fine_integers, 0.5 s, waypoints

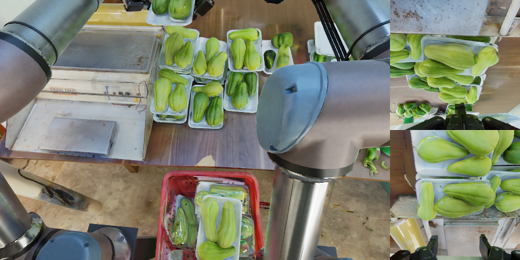R 737 85 294, 2 64 -77, -100 3 0, 61. L 730 221 306, 10 -73 -68, 99 6 8, 0. Camera 74 2 752, 44 8 -89, 9 -100 -5
73746,8527,29417,-17876,18410,6496,6104,73003,22121,30570,16820,17246,-6468,0

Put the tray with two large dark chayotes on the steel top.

73255,12631,28172,-17878,18419,6508,6048,72431,26244,29580,16817,17220,-6468,7
